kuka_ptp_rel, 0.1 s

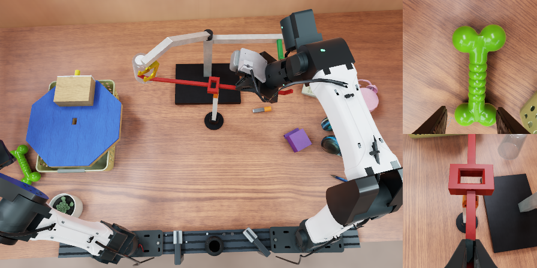R joints 13 103 102 -69 -39 -62, 363 -65 262, 14 67 -73, 99 -17 3, 7. L joints 58 115 92 -59 5 26, 230 596 93, 14 8 -99, 52 -85 1, 39. Camera 33 31 895, 32 0 -95, -2 -100 -1

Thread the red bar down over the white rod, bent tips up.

R: PTP_REL {A1 0.05, A2 -0.11, A3 -0.11, A4 0.24, A5 0.06, A6 0.16}
R: GRIP(0.0)
L: GRIP(39.9)
